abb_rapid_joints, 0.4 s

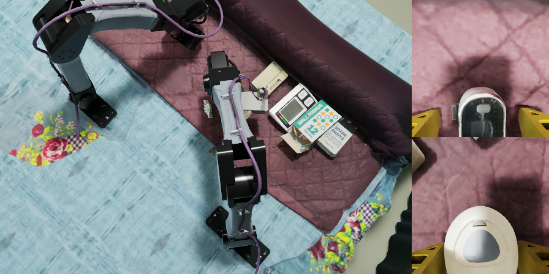R joints 49 119 89 -67 19 98, 277 -71 42, 17 -31 -94, -74 -67 8, 52. L joints -19 101 63 -34 -8 -22, 361 212 40, 33 3 -94, 8 -100 -1, 61. Camera 34 -156 1038, 12 11 -99, 67 -75 0
T_ROB_R: MoveAbsJ [49.4,119.2,88.9,-67.0,19.0,97.5], vmax, fine, tool0;
T_ROB_R: g_MoveTo 52.1;
T_ROB_L: MoveAbsJ [-18.7,101.2,62.9,-33.9,-8.0,-21.9], vmax, fine, tool0;
T_ROB_L: g_MoveTo 61.2;

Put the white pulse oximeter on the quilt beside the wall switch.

T_ROB_R: MoveAbsJ [51.8,96.7,61.1,-49.4,18.8,70.9], vmax, fine, tool0;
T_ROB_R: g_MoveTo 46.5;
T_ROB_L: g_MoveTo 60.6;
